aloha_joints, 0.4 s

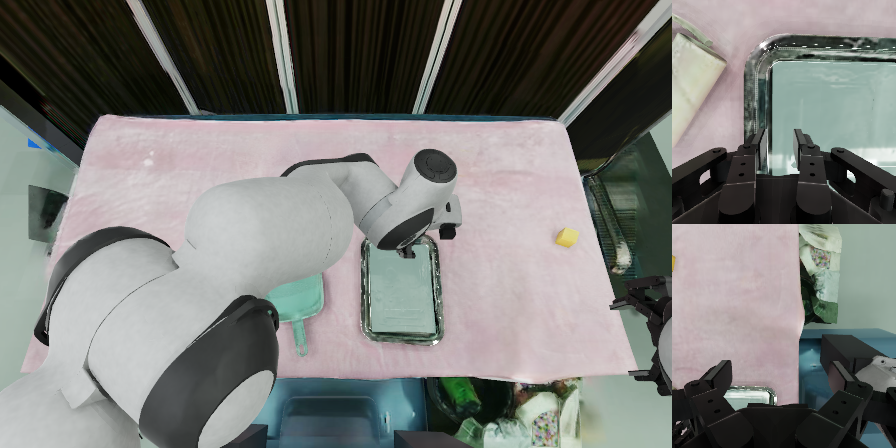R joints -13 -44 -20 -154 -15 111 22, 266 -434 298, -2 1 -100, -100 -2 2, 85. L joints -21 39 -20 -104 18 138 -7, 500 -155 43, -2 0 -100, -100 -3 2, 26. Camera 195 -17 850, 39 2 -92, 4 -100 -1
[-0.359, 0.672, -0.347, -1.815, 0.308, 2.415, -0.116, 0.30, -0.220, -0.763, -0.342, -2.690, -0.254, 1.931, 0.391, 1.00]

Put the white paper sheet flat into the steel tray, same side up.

[-0.360, 0.656, -0.340, -1.818, 0.314, 2.417, -0.098, 0.31, -0.220, -0.763, -0.342, -2.690, -0.254, 1.931, 0.391, 1.00]
